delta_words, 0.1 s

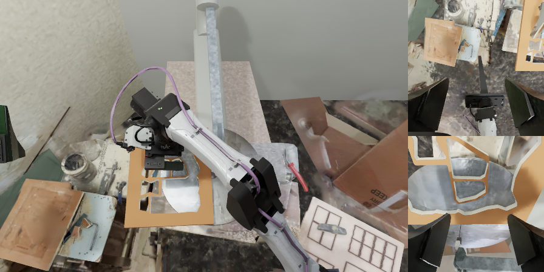R -78 727 305, -17 98 1, -4 -2 100, 87. L -410 494 212, -1 87 49, 100 -1 3, 87. Camera 1184, 1 89 45, 100 -1 0

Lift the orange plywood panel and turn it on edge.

R down 4 near 6 tipnear 1 ccw 1
